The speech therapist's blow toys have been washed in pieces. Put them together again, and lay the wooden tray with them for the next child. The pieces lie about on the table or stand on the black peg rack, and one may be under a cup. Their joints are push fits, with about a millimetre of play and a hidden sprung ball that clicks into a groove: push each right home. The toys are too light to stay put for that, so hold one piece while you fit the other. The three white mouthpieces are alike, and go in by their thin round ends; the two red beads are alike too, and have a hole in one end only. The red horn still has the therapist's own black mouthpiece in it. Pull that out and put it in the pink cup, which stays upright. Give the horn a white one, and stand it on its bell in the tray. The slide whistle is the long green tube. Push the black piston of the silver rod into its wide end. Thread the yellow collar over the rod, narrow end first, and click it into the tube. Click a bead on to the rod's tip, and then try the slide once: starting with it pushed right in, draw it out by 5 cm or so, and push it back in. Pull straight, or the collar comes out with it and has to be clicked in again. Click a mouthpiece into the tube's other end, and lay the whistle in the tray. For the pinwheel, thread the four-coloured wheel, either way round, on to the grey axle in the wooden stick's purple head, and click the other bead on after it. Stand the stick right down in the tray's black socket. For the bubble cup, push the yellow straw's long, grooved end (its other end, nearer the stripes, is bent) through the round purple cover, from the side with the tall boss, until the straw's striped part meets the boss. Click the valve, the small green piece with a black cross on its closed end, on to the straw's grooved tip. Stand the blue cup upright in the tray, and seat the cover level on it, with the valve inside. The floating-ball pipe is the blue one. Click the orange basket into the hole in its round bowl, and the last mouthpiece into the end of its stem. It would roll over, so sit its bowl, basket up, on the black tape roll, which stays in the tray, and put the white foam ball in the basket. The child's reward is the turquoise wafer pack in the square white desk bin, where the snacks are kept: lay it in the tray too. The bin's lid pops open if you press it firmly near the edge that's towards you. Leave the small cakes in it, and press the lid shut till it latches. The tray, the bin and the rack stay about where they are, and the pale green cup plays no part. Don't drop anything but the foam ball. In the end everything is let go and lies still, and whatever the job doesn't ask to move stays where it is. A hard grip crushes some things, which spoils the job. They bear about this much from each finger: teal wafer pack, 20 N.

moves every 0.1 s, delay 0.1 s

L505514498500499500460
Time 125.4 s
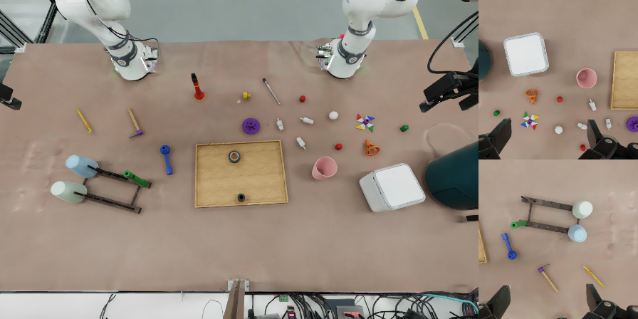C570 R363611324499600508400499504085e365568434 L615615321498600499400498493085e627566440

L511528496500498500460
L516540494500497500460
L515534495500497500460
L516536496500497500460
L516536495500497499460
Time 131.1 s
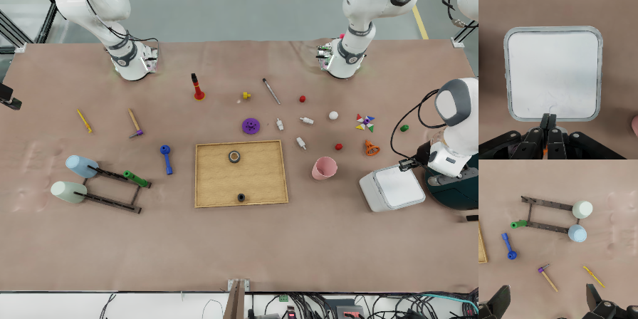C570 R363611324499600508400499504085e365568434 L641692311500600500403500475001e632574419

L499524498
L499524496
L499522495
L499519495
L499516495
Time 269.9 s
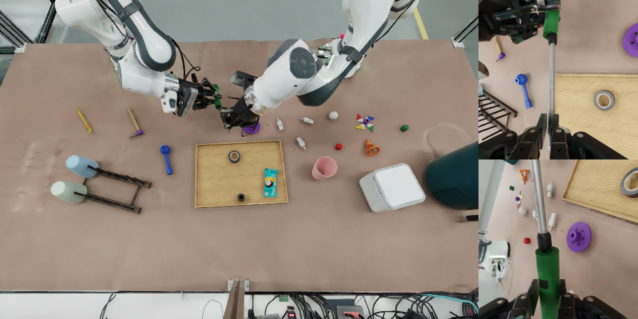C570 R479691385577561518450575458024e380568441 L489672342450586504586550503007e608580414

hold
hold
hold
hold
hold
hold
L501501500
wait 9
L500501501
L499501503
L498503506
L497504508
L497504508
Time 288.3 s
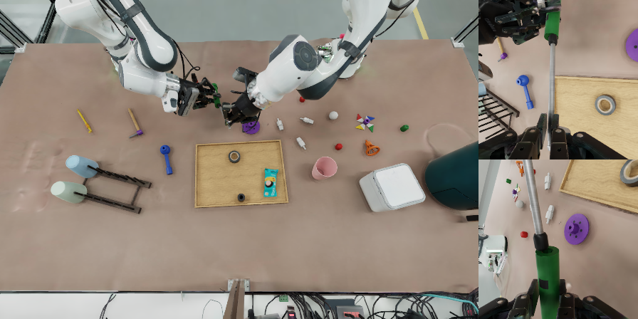C570 R478694388575563520449575457024e380568441 L490673346447585500585553504007e610578417

R504491490 L498502503
R503493492 L496503505
R502494493 L495503506
R502494494 L495503506
R502494494 L495500502
R502494494 L494497498501502499494
R502494494 L494493494500503498494
R502495495 L494491491500503498494
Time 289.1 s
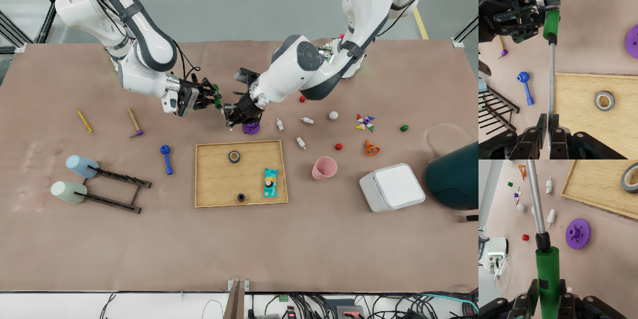C570 R479692386576562519450575457024e380568441 L491672344447584499584553504007e611577417

R501496497 L493493492501503498494
R500498499 L493496495501502498494
L493499497
R499501503 L493501498
R498501503 L493502498
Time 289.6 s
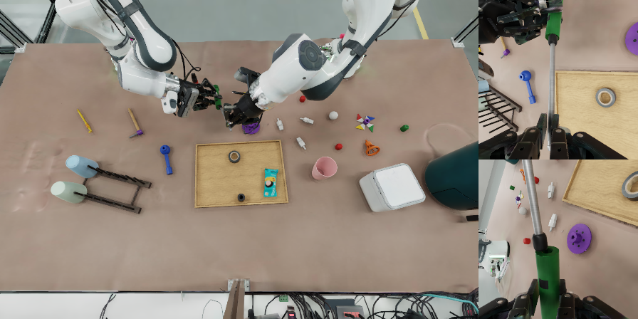C570 R480691384577562518450575457024e380568441 L491670343447585500584553503007e611577417

R498501503 L493502498
R498501503 L493503498
R498502503 L493504498
R498502504 L493504498
R498502504 L493504498
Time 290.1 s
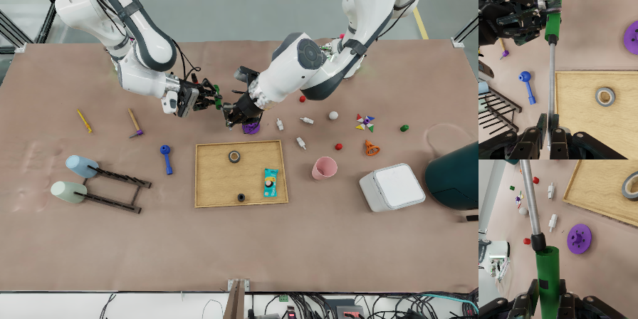C570 R480691384577562518450575457024e380568441 L491669343448585500585552502007e610577417

R498502504 L494505497
R498502504 L495504498
R499501504 L496504499
R500501504 L497502499
R500500504 L498501499
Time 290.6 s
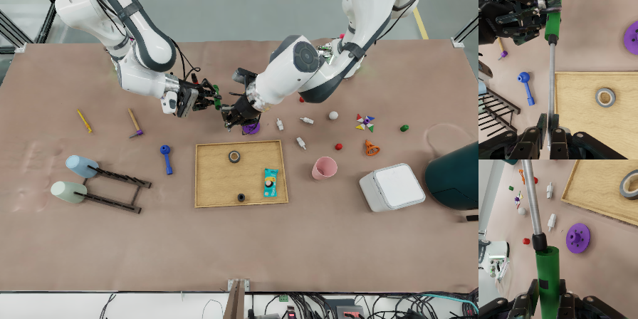C570 R479692384577562518449575457024e380568441 L490670343448586501586552502007e610579415

R501500503
R501500503
R501500503
R501500503
R501500503
R501500503
R501500503
R501500503
R501500503
R500500503
R500500502
R500500502 L501498496
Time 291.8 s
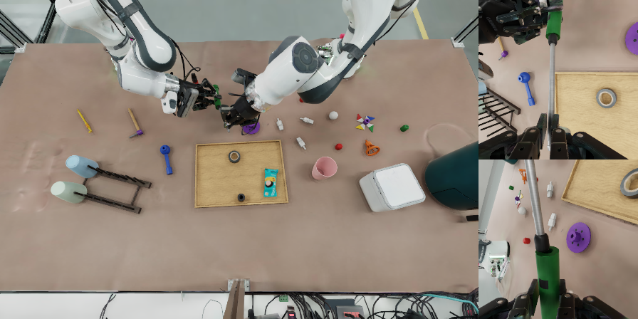C570 R479691384577562518450575458024e380568441 L489670343448586501586552503007e610579415

L502497494
L503496493
L503496493
L503496494
L503496494
L504496494
L504496494
L504496494
L504496494
L504496494
L504496494
L504497495
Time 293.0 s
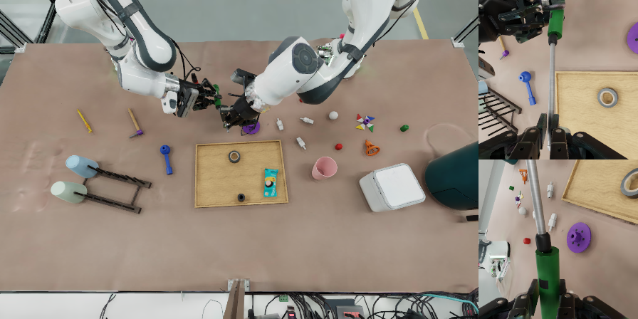C570 R479691384577561518450575458024e380568441 L489670342448585501585552503007e609579414

L504498497
L503499499
L503500500
L503500499
L503500499
L503500499
L503500500
L502500500
L502499500
L502499500
L502499500
L502499500
L502499500
L502499500
L502500499
L503502500
L503504500501501500494
